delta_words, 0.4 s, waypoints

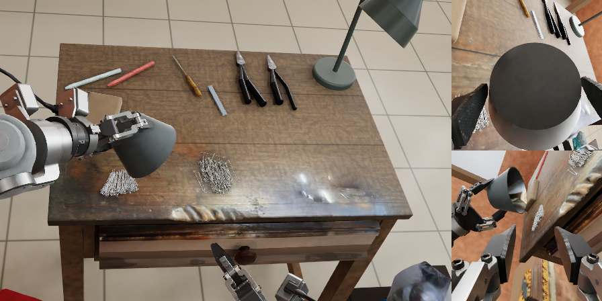R 121 791 511, -49 14 86, 45 89 11, 40. L -37 756 713, 55 53 65, 70 -71 -1, 84. Camera 874, 12 73 67, 99 -16 0

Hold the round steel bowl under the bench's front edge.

R left 59 down 12 away 11 tipnear 3 ccw 5 tipleft 21 close 1 L left 23 up 6 near 83 tipnear 1 cw 2 tipright 24 close 16
